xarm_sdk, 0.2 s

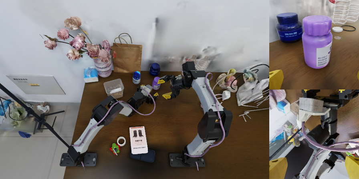R 348 -161 235, 13 76 -63, -66 -41 -63, 73. L 453 -120 54, 77 -61 -17, -62 -79 2, 94. Camera -141 16 977, 54 -2 -84, 0 -100 3
right.set_servo_cartesian([347.5, -161.0, 234.8, -135.1, 26.6, -34.0])
right.set_gripper_position(660)
left.set_servo_cartesian([452.8, -119.5, 54.2, 174.7, -80.2, -32.9])
left.set_gripper_position(845)

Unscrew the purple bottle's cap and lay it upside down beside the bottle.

right.set_servo_cartesian([346.6, -160.2, 232.9, -135.4, 27.2, -33.9])
right.set_gripper_position(648)
left.set_servo_cartesian([456.5, -122.4, 60.8, 177.2, -81.0, -37.0])
left.set_gripper_position(850)
